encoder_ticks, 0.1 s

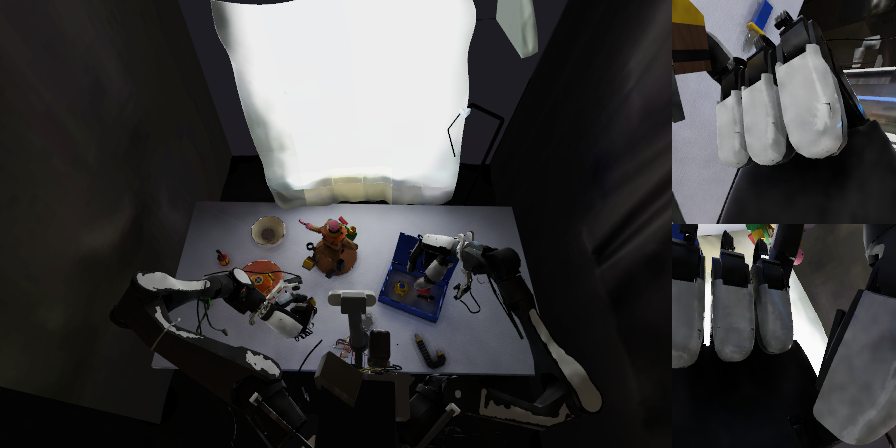R joints 20 -25 42 6 -52 -36, 307 -169 257, -37 82 -44, -89 -19 41, 44, tips 32 109 76, 35 39 81, 22 77 10, 38 76 -3, 52 74 -17. L joints 54 -40 46 98 -60 96, 268 123 125, 51 -26 -82, -75 -60 -27, 26, tips 33 -94 73, 33 -42 76, 21 -71 12, 36 -70 -1, 51 -70 -13. Camera -127 9 1200, 53 3 -85, 4 -100 -2
2273,1759,2528,2121,1452,1637,44,32,109,76,35,39,81,22,77,10,38,76,-3,52,74,-17,2658,1593,2573,3164,1370,3144,26,33,-94,73,33,-42,76,21,-71,12,36,-70,-1,51,-70,-13

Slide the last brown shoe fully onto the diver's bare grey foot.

2273,1759,2528,2121,1452,1637,50,32,109,76,35,40,81,22,77,10,38,76,-3,52,74,-17,2604,1602,2521,3171,1448,3112,0,33,-94,73,33,-42,76,21,-71,12,36,-70,-1,51,-70,-13
